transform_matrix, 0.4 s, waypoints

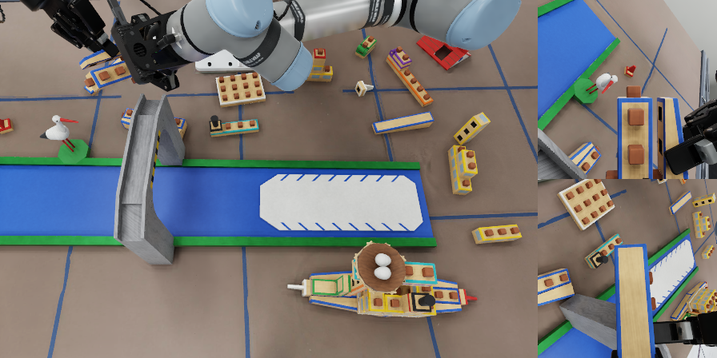R 339 -248 296, 34 59 -73, 36 64 68, 32. L 359 -198 282, -33 -65 -68, -68 -33 65, 14. Camera 845 -9 791, -42 7 -91, 8 100 5
right matrix: -0.870 0.360 0.337 0.339 0.493 0.641 0.589 -0.248 -0.004 0.678 -0.735 0.296; gripper: 0.032
left matrix: 0.653 -0.681 -0.332 0.359 -0.680 -0.333 -0.654 -0.198 0.334 0.653 -0.680 0.282; gripper: 0.014

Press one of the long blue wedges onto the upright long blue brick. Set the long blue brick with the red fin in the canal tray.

right matrix: -0.866 0.359 0.349 0.340 0.500 0.638 0.585 -0.249 -0.012 0.681 -0.732 0.294; gripper: 0.000
left matrix: 0.652 -0.681 -0.334 0.358 -0.680 -0.330 -0.654 -0.198 0.336 0.653 -0.679 0.283; gripper: 0.000
